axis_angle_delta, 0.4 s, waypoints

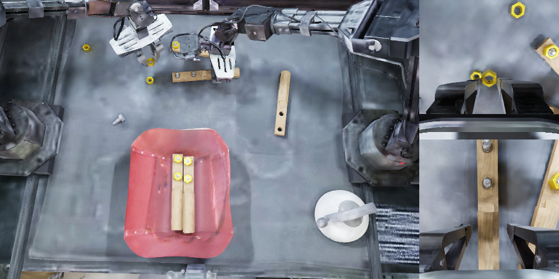R 210 -28 21, -5 25 -97, 99 10 -3, 45. L 214 142 68, -1 0 -100, 57 -82 -1, 18. Camera -246 -27 831, 30 1 -95, 3 -100 0

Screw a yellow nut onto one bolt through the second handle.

right position: 0.2 -2.2 0.1; rotation: 1.00 0.09 0.00 17.0; gripper: 4.6
left position: -0.8 -4.5 1.2; rotation: -0.38 -0.66 0.65 0.3; gripper: 0.0
